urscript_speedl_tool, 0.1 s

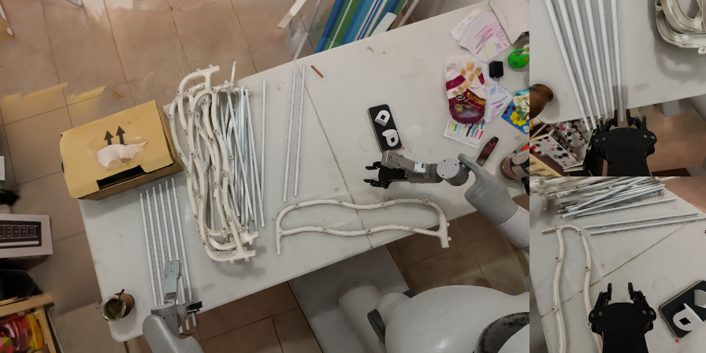R 349 1150 231, -69 72 13, 20 2 98, 37. L -238 1166 -185, 0 100 0, 98 0 18, 19. Camera 1231, 0 98 19, 100 0 0

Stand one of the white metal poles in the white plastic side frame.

speedl(in_tool([0.022, -0.282, 0.035, 0.16, 0.41, -0.27]), a=5) # right
rq_move(119) # right
speedl(in_tool([0.020, -0.003, 0.070, 0.00, -0.01, -0.08]), a=5) # left
rq_move(190) # left
